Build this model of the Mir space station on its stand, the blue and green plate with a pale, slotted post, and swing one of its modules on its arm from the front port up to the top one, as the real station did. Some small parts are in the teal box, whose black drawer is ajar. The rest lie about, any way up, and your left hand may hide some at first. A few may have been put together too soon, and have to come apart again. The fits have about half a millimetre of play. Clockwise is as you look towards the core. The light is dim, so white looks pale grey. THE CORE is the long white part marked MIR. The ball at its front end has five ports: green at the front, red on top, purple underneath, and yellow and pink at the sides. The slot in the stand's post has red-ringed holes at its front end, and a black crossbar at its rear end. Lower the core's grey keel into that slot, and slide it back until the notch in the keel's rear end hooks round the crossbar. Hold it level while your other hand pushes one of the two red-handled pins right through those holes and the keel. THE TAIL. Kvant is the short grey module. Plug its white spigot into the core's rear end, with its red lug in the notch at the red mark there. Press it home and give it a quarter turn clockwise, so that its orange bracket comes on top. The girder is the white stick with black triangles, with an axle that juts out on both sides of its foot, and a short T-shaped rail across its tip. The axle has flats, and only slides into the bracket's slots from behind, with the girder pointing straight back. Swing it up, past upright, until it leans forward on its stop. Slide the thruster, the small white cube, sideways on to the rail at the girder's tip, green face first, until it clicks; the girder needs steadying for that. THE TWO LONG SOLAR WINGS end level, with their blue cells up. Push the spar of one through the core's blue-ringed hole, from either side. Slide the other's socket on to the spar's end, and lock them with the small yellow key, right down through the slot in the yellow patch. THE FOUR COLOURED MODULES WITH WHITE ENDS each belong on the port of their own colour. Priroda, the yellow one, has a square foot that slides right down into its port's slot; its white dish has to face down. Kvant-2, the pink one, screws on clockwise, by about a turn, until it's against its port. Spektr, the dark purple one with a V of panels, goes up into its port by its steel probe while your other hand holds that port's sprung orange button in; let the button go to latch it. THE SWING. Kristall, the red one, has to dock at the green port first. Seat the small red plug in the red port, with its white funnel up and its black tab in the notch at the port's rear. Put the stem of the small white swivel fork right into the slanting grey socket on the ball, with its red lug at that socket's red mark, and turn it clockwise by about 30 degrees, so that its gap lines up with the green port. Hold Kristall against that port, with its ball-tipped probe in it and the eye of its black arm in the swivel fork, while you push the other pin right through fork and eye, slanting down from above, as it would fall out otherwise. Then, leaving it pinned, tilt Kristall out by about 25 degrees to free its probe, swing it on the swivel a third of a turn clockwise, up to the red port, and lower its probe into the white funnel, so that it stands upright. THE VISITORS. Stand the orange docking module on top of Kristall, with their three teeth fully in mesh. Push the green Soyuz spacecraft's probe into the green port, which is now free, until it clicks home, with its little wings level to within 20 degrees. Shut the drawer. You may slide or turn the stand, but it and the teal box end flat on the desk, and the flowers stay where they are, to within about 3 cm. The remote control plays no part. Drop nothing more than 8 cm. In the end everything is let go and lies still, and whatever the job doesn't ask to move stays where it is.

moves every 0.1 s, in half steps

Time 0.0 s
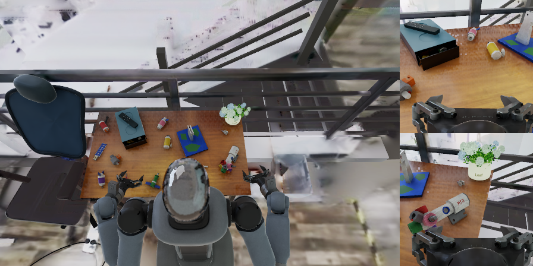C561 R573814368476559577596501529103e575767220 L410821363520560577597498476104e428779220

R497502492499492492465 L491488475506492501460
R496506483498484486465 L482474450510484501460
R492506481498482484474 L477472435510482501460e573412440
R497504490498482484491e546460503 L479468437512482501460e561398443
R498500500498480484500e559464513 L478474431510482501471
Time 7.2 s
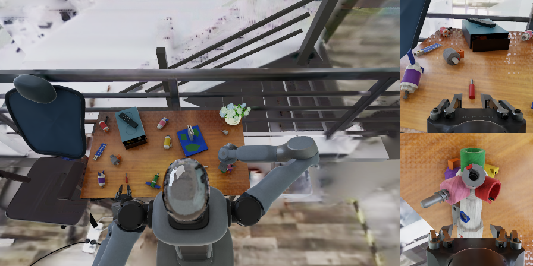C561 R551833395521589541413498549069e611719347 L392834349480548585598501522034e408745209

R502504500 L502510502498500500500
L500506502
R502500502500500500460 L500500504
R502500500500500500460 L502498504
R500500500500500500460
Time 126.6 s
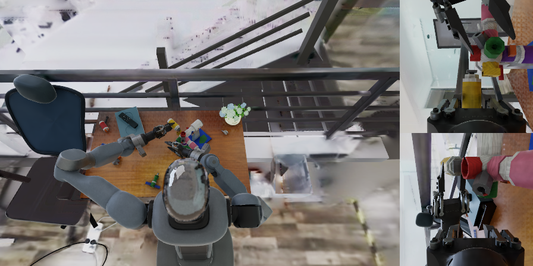C561 R454796395420534550524594476044e575807302 L465791425587497549501600503034e365726335

L502506500
hold
hold
hold
hold
hold
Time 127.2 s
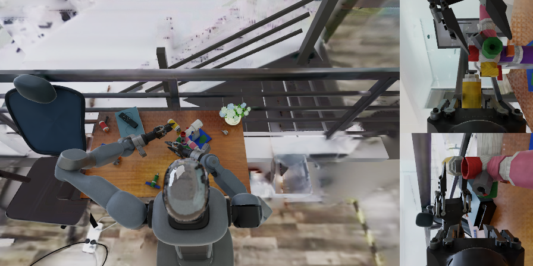C561 R454796395420534550524594476044e575807302 L465791425587497548502600503034e366727335

hold
hold
L498502500500500502490
L494504501
L494502501
L494500501
L496500500
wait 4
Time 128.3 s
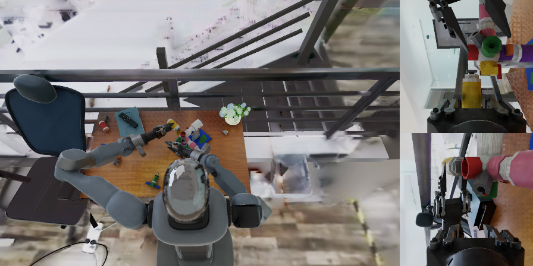C561 R454796395420534550524594476044e575807302 L465792426587498548501600504034e365727335

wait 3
L500506500
L500510500
L500510500
L502508500
L502508500
L502510500
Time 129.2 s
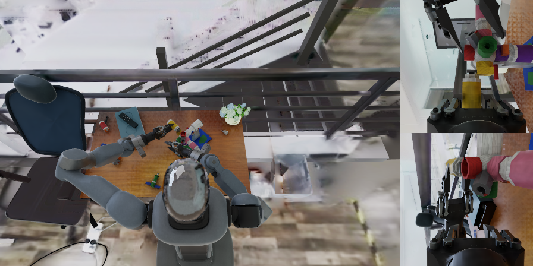C561 R454796395420534550524594476044e575807302 L465794426587498549501600503034e366728335

L502512500
L502510500
L500510500
L502510502
L502514502
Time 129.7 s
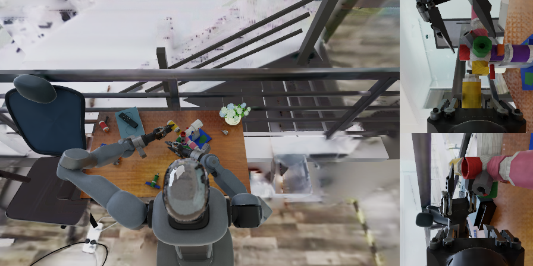C561 R454796395420534550524594476044e575807302 L464796426587498549501600503034e367729336

L502510500
L500510500
L500510502
L502514502
L502510500
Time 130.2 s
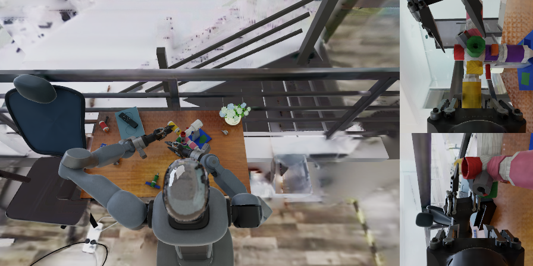C561 R454796395420534550524594476044e575807302 L464798426587498548501600503034e367730338

L502508500
L502506502
L502508502
L502508500
L502506500
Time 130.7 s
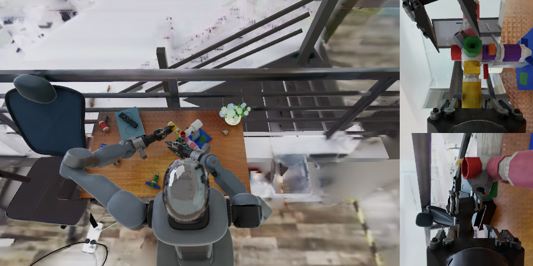C561 R454796395420534550524594476044e575807302 L464800426587497549501600503034e368731338

L502504500
L502504500
L502504500
L502504500
L500500500
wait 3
L500500500500500500514
L500500500500500500512
L500500500500500500510
hold
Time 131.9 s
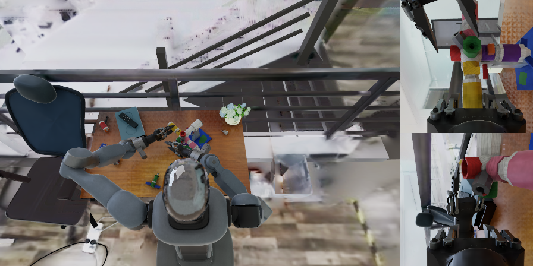C561 R454796395420534550524594476044e575807302 L464800426587498548501600503044e368731338

hold
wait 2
L475500487
L453500474
L439506469495496507519
L443506469492496513519
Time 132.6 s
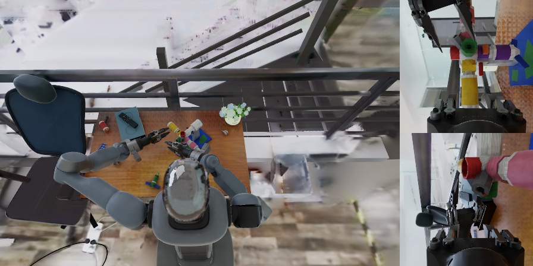C561 R454796395420534550524594476044e575807302 L455801421587502550497600501055e363729331

L441508469488494521514
L439514469485492528500e455474398
L466502478490496517500e472490428
L470494480492496515500
L453506474487494527500
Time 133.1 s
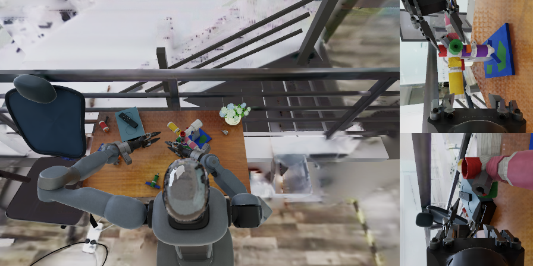C561 R454796395420534550524594476044e575807302 L441805415581526553476596489063e356724312

L464502482490494517500
L470500480490494515500
L451512470485492524500
L464502482492494517500
L470498482492496517500
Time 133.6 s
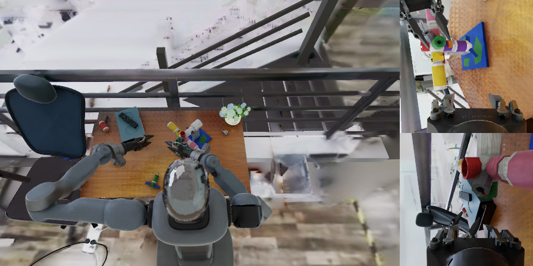C561 R454796395420534550524594476044e575807302 L430808409571546553460589477063e353725295

L451510474487494527500
L466498484492496515500
L472496485492496515500
L449510474487492527500
L468500484492494515500
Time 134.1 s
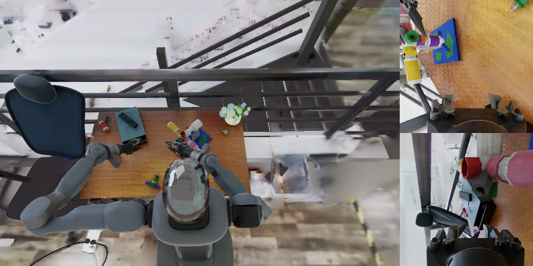C561 R454796395420534550524594476044e575807302 L418812403557565551445576465063e352729283

L470498484492496515500
L447510474485494526500
L468500484492496517500
L470500484492496517500
L447512474487492527500
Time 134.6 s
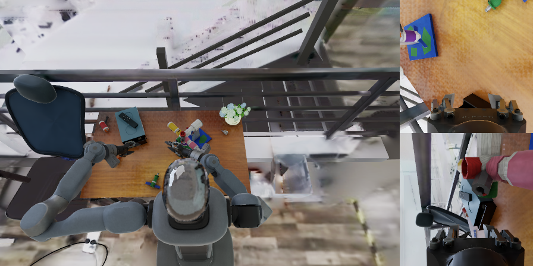C561 R454796395420534550524594476044e575807302 L406815397540580545433559454063e353731279

L465502486492494517500e501492494
L470502484492496515500e500488500
L449514472485494526500
L466508480490496517500
L470506482490496517500
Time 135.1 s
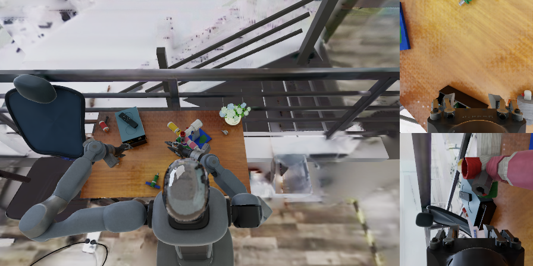C561 R454796395420534550524594476044e575807302 L396816393525588540427544447063e353730278

L449514472485492526500
L468506482490496517500
L468506482490496517500
L447512474485494526500
L466508484492496519500
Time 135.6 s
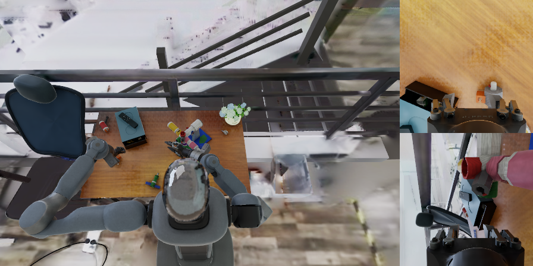C561 R454796395420534550524594476044e575807302 L383819386502596529424520438063e353729281

L470508484492496517500
L460510477488496521500
L464510480488496519500
L475520489493496511500
L484526496497498506500
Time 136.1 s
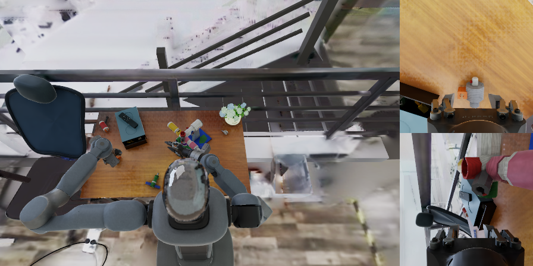C561 R454796395420534550524594476044e575807302 L375822382488597522425505434063e352728285

L490526499
L492522499498500502500
L492518499
L494514499498500502500
L494512499
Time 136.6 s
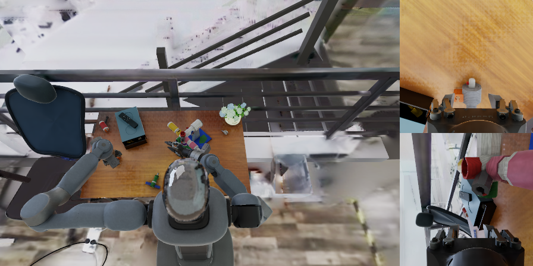C561 R454796395420534550524594476044e575807302 L373826382486597520425503434063e352727287

L496512502500498502500
L494514499
L496512500498500502500
L498508500
hold
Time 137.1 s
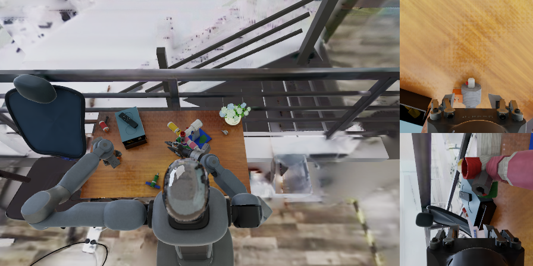C561 R454796395420534550524594476044e575807302 L372828383485597520425502434063e352727289

L498504496
L498502498
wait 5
L498518500
L498530504
L496532504
L495524505500502498500
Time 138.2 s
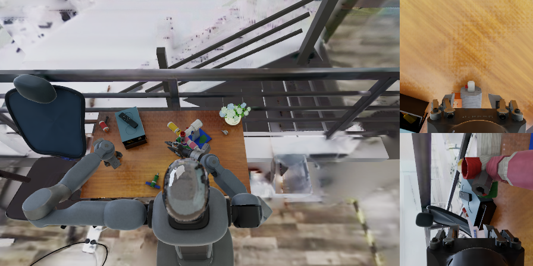C561 R454796395420534550524594476044e575807302 L372833383485597519425502434063e352726291

L496514504
L496512504
L500512504
L498512502
L498512504
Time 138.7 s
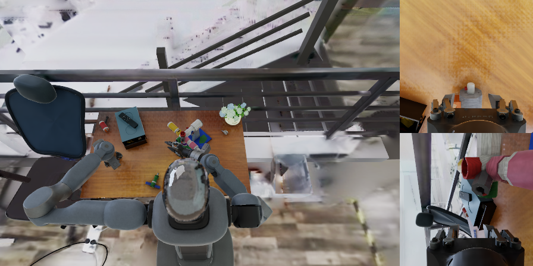C561 R454796395420534550524594476044e575807302 L371836384486597519425502434063e352726292

L498512504
L498512504
L500508504
L500504502500500500460
L500500502500500500460
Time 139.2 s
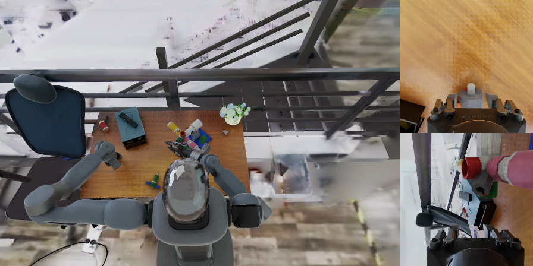C561 R454796395420534550524594476044e575807302 L371838384486597519425502434047e352726294

L500500502500500500460
L502500502500500500460
L502500502502500500460
L500500500502500500460
hold
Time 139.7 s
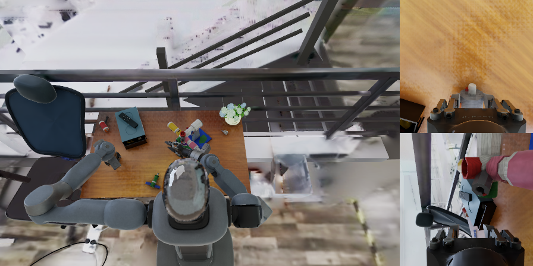C561 R454796395420534550524594476044e576807302 L370838384486597520425502434042e352726294

hold
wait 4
R524490485 L502482502
R548480469 L504464502
R559474463 L507450509
R537480474 L505466509
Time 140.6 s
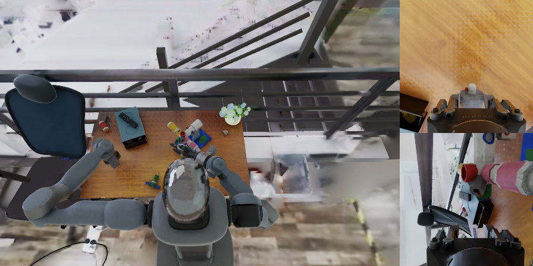C561 R462793390420534550524594476044e583804297 L371833384486597520425502434042e352726291

R539482480511496493494 L524466517504508498490
R549482480517492490494 L544458521506512499490
R548480483517494490495 L547456526508512497490
R533486490515494490500e532480482 L547458526508512497490
R525490497519492490500e525482489 L553456528508512499490
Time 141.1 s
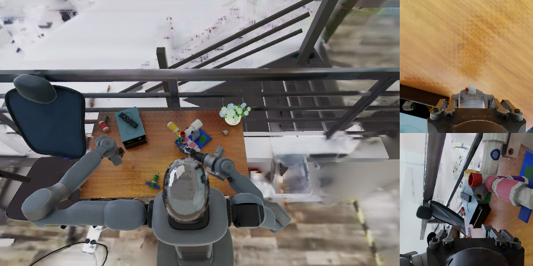C561 R472789387420534550533594488039e593798293 L380825388489596525420506441042e352726291

R524492501519492490500 L559452531510514499490
R516498500513496491500 L540468521506510499490
R514494502513494491500 L538468521506510499490
R516494498517492490500 L547460526508514499490
R526492505521492488500 L559452531510516497490
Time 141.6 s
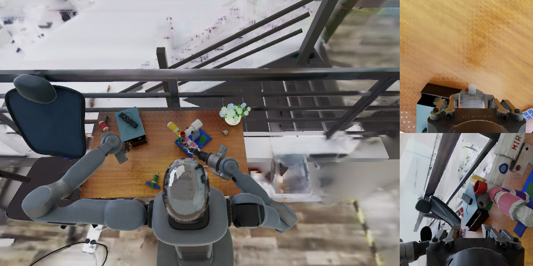C561 R477788387420533550541591505038e600793292 L391816394493595532414511450042e352725294

R514496500513494493500 L540468521506510499490
R516496502511496493500 L540468521506510499490
R520496498515492490500 L549460526508512499490
R524494501520492488500 L559452531510514497490
R516496500513496491500 L540468521506510499490e502506516
